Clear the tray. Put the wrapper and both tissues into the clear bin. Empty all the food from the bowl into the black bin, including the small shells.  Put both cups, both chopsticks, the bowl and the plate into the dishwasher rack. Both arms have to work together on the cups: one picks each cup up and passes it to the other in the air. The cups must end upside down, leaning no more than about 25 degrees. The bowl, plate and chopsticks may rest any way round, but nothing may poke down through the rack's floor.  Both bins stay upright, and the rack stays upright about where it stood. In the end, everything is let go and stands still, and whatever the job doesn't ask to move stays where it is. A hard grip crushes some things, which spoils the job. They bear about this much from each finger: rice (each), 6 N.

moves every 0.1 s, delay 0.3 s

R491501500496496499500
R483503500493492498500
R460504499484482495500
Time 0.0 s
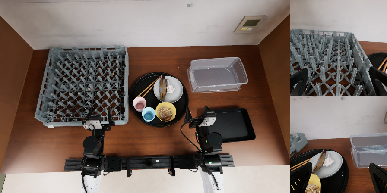C569 R559684305489508599599510510093 L442685303495511599600493506093

R441496498480473492500
R426493498478468489500
R421496498478466487500
R418500497479466484500
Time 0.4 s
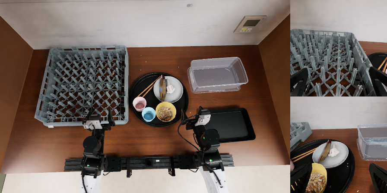C569 R551690305477525594597510521093 L442685303495511599600493506093

R417501498482467483500
R421504500487470482500
R426507502490472482500
R445504503495479486500
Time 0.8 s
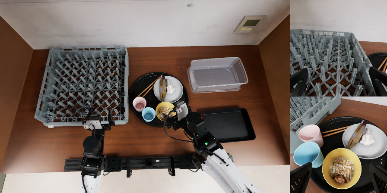C569 R526694303453559566584508553093 L442685303495511599600493506093

R460499505499485490500
R477493505502492496500
R486490505503495499500
R492490505503497500500
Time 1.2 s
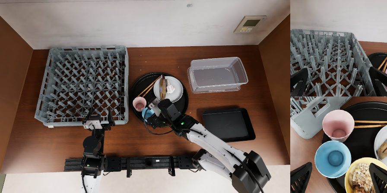C569 R505701303453579540568504573093 L442685303495511599600493506093

R492490505503498501500
R492490505503498501500
R492490504502499501500
R494492503
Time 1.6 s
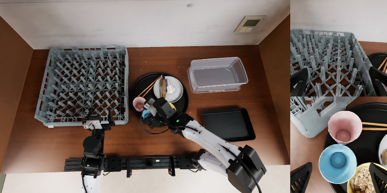C569 R502701303453581537564502576093 L442685303495511599600493506093

R497496502
hold
hold
hold
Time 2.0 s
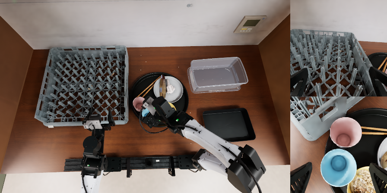C569 R501699304452579538564502577093 L442685303495511599600493506093

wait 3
R498502502
R496503503
R494506505
R492506507500500500500
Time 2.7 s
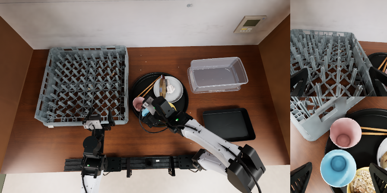C569 R500699304452579538564501577093 L442685303495511599600493506093

R493504506
R495503504
R498509502499500499500
R499517501496500497500
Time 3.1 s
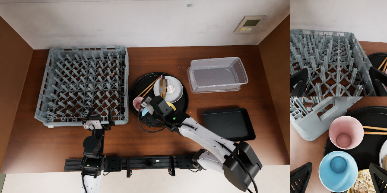C569 R499702305454581536563502577093 L442685303495511599600493506093

R501526499494500494500
R502529499494500494500
R502522498495500495500
R502516499497500497500
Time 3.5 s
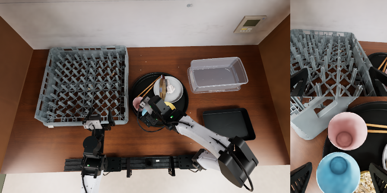C569 R499706305456583534563502577093 L442685303495511599600493506093

R500507500
R500503500
hold
hold
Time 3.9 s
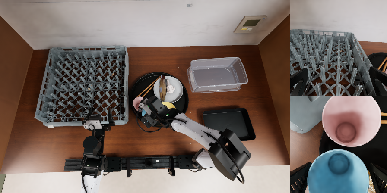C569 R499713304461588529563503577093 L442685303495511599600493506093

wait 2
R500501501500500500460
R500502500500500500460
R500502500500500500460
R500502500500500500460
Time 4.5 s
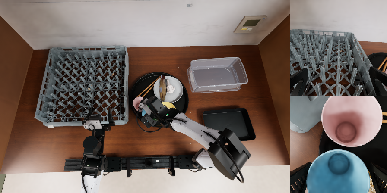C569 R499713304461588529563503577083 L442685303495511599600493506093

R501502499499500500460
R501502499
R501502499
R501502499
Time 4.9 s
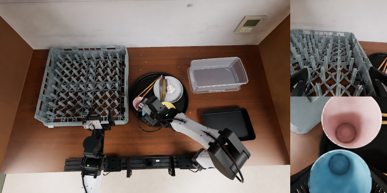C569 R499713305461587529563503577074 L442685303495511599600493506093

R501502499
R501502499
R501502499
R501502499
R502502499
R502502499
R501502499
R501502499
R501502499
R501502499
R501502499
R501502499
R501502499
R501502499
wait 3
R502496500501500501490 L504498501495503496500
R503491500502500502490 L508496503491505493500
R505478501504501505490 L519486508481511483500
R508465503507501509490 L529470512476515474500
R507459504504506515490 L536465518472516464500
R503456504500510521490 L541465521471516459500
R499463500492515525490 L542467524470513455500
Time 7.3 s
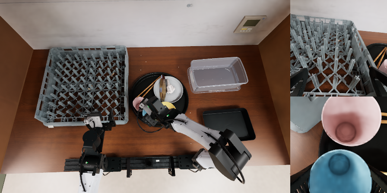C569 R500713304460587530564503577074 L444689304501533594599487504093

R498469497485519529490 L542466525470511453500
R496470495480522533490 L540465526470509452500
R495470493477523535490 L539464526469507451500
R493467491473524537490 L537463526469505452500
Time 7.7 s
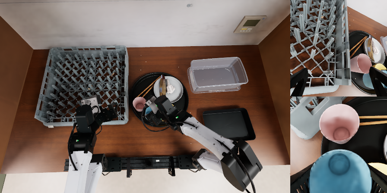C569 R503706305451580533571515569074 L453685310529564571588452508093

R492466491470524539490 L536462527469503452500
R490461496469525542490 L533463527467501453500
R489458500467525545490 L530463527466501454500
R488452515470527547490 L524466524472500460500
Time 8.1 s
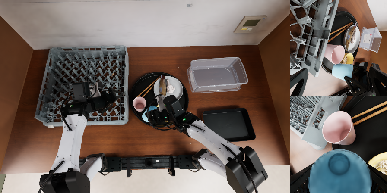C569 R504702304435569531575551544074 L463681318562568539559427534093

R489450528473529548490 L519468521479499467500
R492452544479531547490 L512472514489499477500
R496463555481532545490 L508476509496499485500
R502477549483528534490 L505480506500500491500
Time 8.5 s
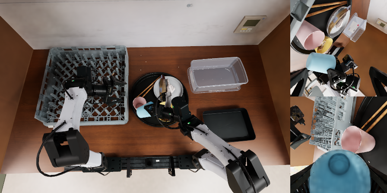C569 R501693307420546537554583514074 L470678325583552517532429562093

R506484540486524526490 L503484505500500494500
R505483526493516517490 L502486506502500495500
R502482515497510511490 L502488505502500496500
R500482509500505506490 L501491503501501497500
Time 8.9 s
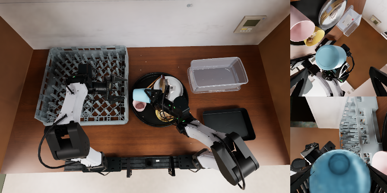C569 R498681323421512560509599493074 L473674327590541513520433571093

R499479506502503505490 L501494502
R498479505503502504490 L500497502
R497479505503502504490
R497480504504501504490
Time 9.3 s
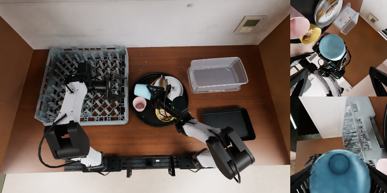C569 R500682327426510567500599486074 L473671328592537513518432571093

R498482503504501503490
R499487501503500502490
R500489500
R500492499
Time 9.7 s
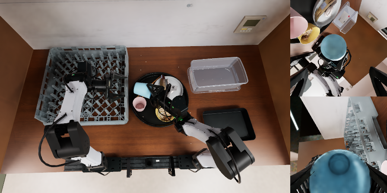C569 R500680328427508568498599486074 L473671328592537513517431570093

R500497499
hold
hold
hold
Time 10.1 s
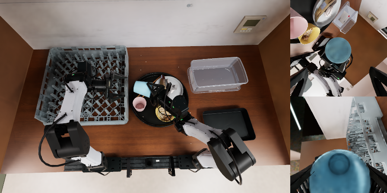C569 R500677328427506569496599488074 L473671328592537513518431570093

L504503501
L508505502
L519510503
L529516501496499500500
L536520496491499499500
L536518494489498500500
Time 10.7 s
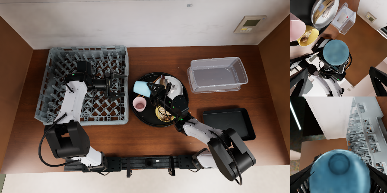C569 R500677328427505569496599488074 L473670330592536514518429568093

L527514493490497501500
L519511492490497501500
L509507492492496501500
L505505492495497502500
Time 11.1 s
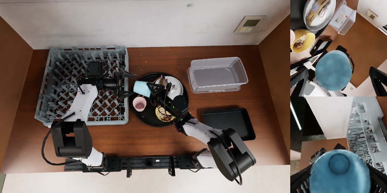C569 R500677328427505569496599489074 L485675333593535513518426565093

L503504492496498502500
L502502492498499502500
L502502492
L502502492
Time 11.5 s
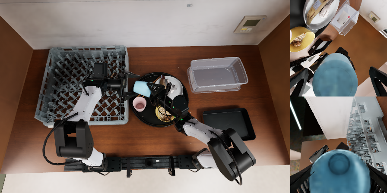C569 R500677328427505569496599489074 L488677333593535513517430570093

L502502493499499501460
L501502496499499501460
L500501499499499500460
L500501500499500500460
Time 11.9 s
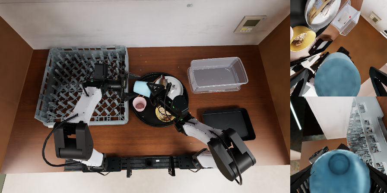C569 R500677328427505569496599489074 L489677332592536513517431570083

L501502500499500500460
L501502500499500500460
hold
hold
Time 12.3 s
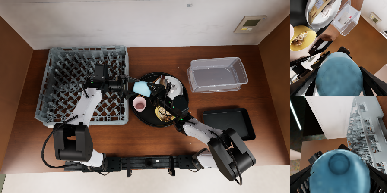C569 R500677328427505569496599489074 L489677331592537514517431570062

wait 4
R500500500500500500519
R500500500500500500519
R503500498500500500516
R506499496 L498499501
R518499487 L494498502
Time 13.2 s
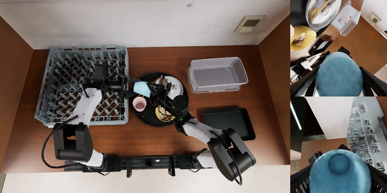C569 R500677328427505569496599489083 L489678331592537513517432571062

R529500478 L491498503
R527506478502498491500 L477498507504499504490
R517508483506496483500 L462496514507496507490
R497514492514491470500 L441492526516491520490
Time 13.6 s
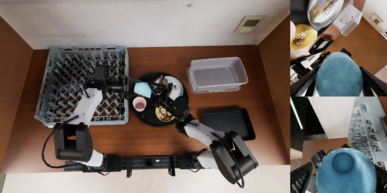C569 R502675326427504568495599490092 L490678330592537512517434573062

R482520499520487459500 L429488532523488532490
R472518504526482454500 L418488534526486545490
R467515506530477452500 L412486531526486553490
R470520504529475453500 L407484527523486559490
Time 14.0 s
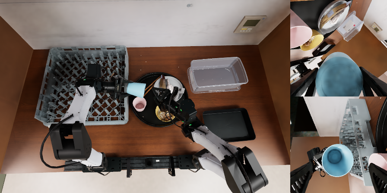C569 R507679322427517566516598492092 L477680332586547517519437576062

R474522504528474454500 L402485524519486562490
R478520504526474459500 L400490520513486564490
R480519504524474463500 L398492517509486565490
R483519503522474465500 L405494514504487564490
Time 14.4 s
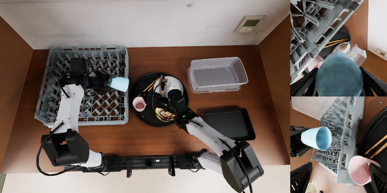C569 R497686322426542552558579520092 L454679340552575540540437566062

R484520502521473466500 L412496511500488562490
R486520502519472468500 L432499505497490549490
R488520502518471469500 L452504501494492536490
R490520501516472472500 L470507496493495523490
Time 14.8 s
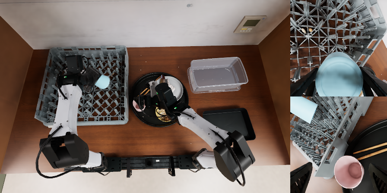C569 R490692322432561542573546551092 L429681346498586551563462567062

R491519501515472474500 L481503497496497514490
R493516501511478479500 L488500498497499509490
R495513501509483484500 L491499499498499507490
R497509501505490490500 L493499500499500506490
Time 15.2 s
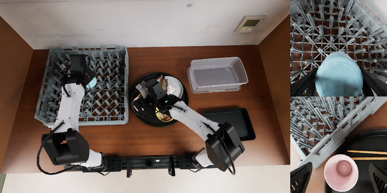C569 R487696321441573533565519573092 L417682347468582549567483572062

R499508500502494493500 L494500500499500505490
R499508500500497495500 L495501500499500503490
R499508499500499497500 L497501500
R499508499499500497500 L498501500
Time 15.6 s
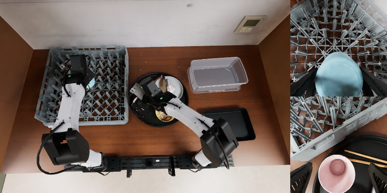C569 R485699321447580530551501586092 L415681347463580547567488573062

R499509498498500497500
R499508498
R500504499
hold
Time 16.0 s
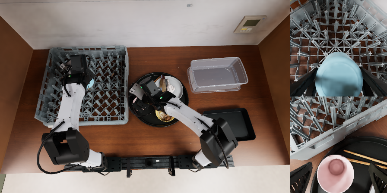C569 R485699322449580530549499587092 L414682347462580547568490573062

hold
hold
hold
hold
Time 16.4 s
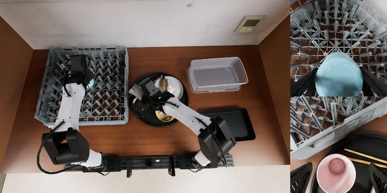C569 R485701321450582529549499587092 L414682347461580547568490573062

R500504499 L500504501
R500508498499500499500 L500507502
R501520496496500497500 L500520502496500498490
R502530495494500495500 L500530502493500498490
R503534495493500494500 L500539502490500497490
R504532495494500494500 L500542501489500497490
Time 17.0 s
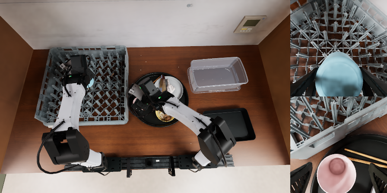C569 R485702321450582528549500587092 L414683348461579547568490573062

R503522496496500496500 L500540501491500497490
R503513497497501498500 L500537501494500498490
R502507498 L500532502497500498490
R502505498 L500530501
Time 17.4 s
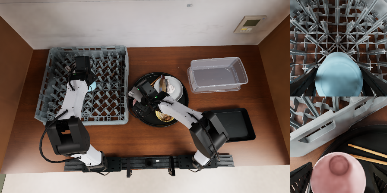C569 R486711320455587522549503587092 L414695349462585538568497574062

R502504498 L501522499
R502504498 L501515498
R502504498 L501507498
R502504498 L501504499
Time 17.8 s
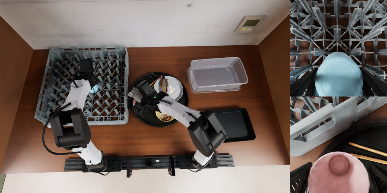C569 R486713320456587521549503587092 L414706350463586535568499574062

R502505498499500500460 L501503499
R502505498499500500460 L501503499
R502505498499500499460 L500502499500500499532
R503505498499501499460 L501502499500500499532
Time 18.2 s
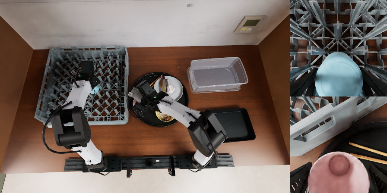C569 R486713320456587521549503587083 L414708350463586535568499574062

R502505498499501499460 L501502499499500499525
R502505498 L501502499
R502504498
R502504498
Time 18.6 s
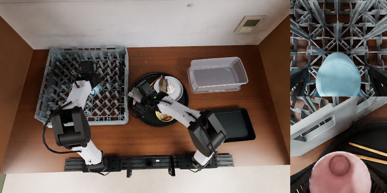C569 R486713320456587521549503587074 L414708350463586535568499574092

R502504498
R502504498
R502504498
R502504498
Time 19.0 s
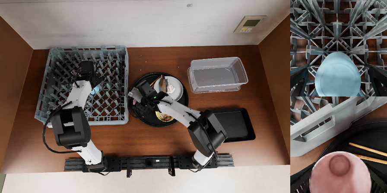C569 R486713320456587522549503587074 L414709350464586535568499573092

R502504498
R502504498 L499498501
R502504498 L499498501
R502504498 L499498501
R502504498 L499498501
R502504498 L499498501
R502504498 L500498501
R502504498 L500498502
R502504498 L500498502
R502504498 L500498501
R502504498 L500498502
R502504498 L500498502
R502504498 L500498502
R502504498 L500498502
R502504498
R502504498
R502504498
R502504498
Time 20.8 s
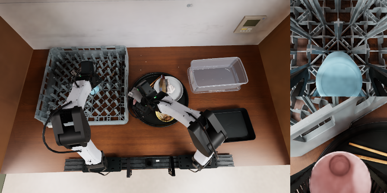C569 R486713320456587522549503587074 L414709349464587534568499574092

R502504498
R502499498500500500490 L500493500502500500500
R503494499501500501490 L500486501504500500500
R504482500503501504490 L503468500508502498500
R506469502506502506490 L505449500513503496500
R512459506506510512490 L520435495515507485500
R514449513507518519490 L533432490514511475500
R520444520504530528490 L553442487511515462500
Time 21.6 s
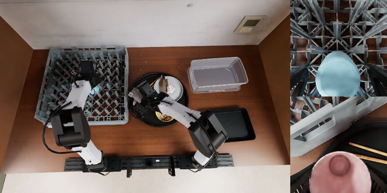C569 R486713319456587522549503587074 L414706349465587536568497573092

R525447522500538533490 L569451486510518453500
R525453518494540538490 L581461483506518447500
R522457516490539541490 L587464481502518444500
R516457513487536545490 L588464480498516442500
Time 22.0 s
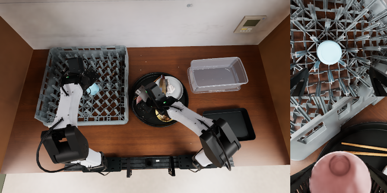C569 R492705322447577536564508576074 L423689344491589545570474567092

R512457511485533548490 L586463479495515442500
R507457508483528551490 L581464478490513442500
R505457506481524553490 L578468478485513443500
R502458502479519554490 L567472480485512450500
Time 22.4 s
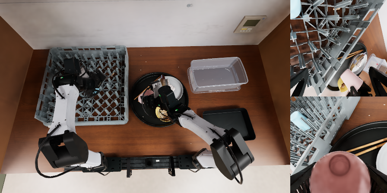C569 R499697327440557556580541544074 L446682337544582538555442560092

R500458500477515555490 L556474482486510458500
R499458499476510554490 L536479486491506471500
R499461498476507552490 L523486489494504480500
R500471498479504542490 L513494491495502488500
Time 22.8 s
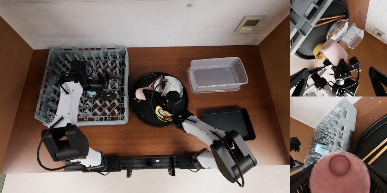C569 R500689329432532566555582516074 L466675331582554520529431567092

R500481499482502531490 L510499492496502492500
R501487501489500519490 L508502492496502494500
R500485502495500511490 L508503492496502495500
R501486502499500506490 L506503494497502496500
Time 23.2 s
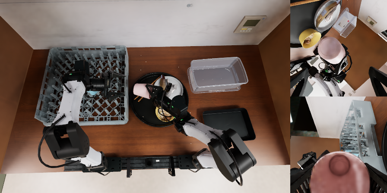C569 R500680328428510569509599495074 L471670330590541516519430569092

R501485502502500504490 L504502496498501498500
R501486502503500503490 L502501498
R501485503504500502490
R501486502504500502490
